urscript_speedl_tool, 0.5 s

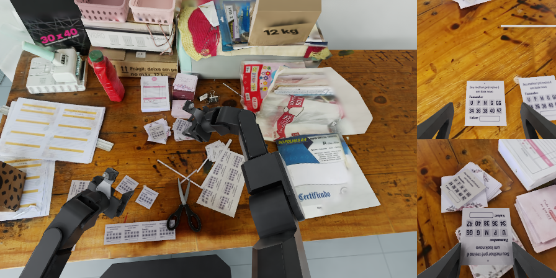R -5 774 427, -68 71 21, 30 1 95, 49. L -196 782 216, 38 69 61, 85 0 -53, 68. Camera 821, 8 89 44, 100 -8 0

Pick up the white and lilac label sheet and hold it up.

speedl(in_tool([0.000, 0.000, 0.000, 0.00, 0.00, 0.00]), a=5) # right
rq_move(157) # right
speedl(in_tool([-0.007, 0.001, 0.004, 0.00, 0.00, 0.00]), a=5) # left
rq_move(77) # left
